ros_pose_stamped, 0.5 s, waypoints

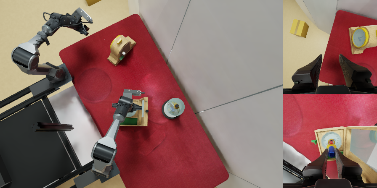R 274 -77 124, 1 0 -100, 83 -56 0, 20. L 274 456 203, 42 13 -90, 29 -96 0, 51. Camera 283 -223 1397, 8 14 -99, 88 -48 0
right_pose: {position: {x: 0.2743, y: -0.0767, z: 0.1237}, orientation: {x: 0.884, y: 0.467, z: 0.002, w: 0.001}}
right_gripper: {position: 0.0198}
left_pose: {position: {x: 0.2739, y: 0.4555, z: 0.2026}, orientation: {x: -0.964, y: -0.142, z: -0.221, w: 0.034}}
left_gripper: {position: 0.0507}

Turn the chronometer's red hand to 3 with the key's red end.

right_pose: {position: {x: 0.2741, y: -0.0767, z: 0.1299}, orientation: {x: 0.886, y: 0.463, z: 0.005, w: -0.002}}
right_gripper: {position: 0.0169}
left_pose: {position: {x: 0.2739, y: 0.4555, z: 0.2025}, orientation: {x: -0.964, y: -0.142, z: -0.221, w: 0.035}}
left_gripper: {position: 0.0498}
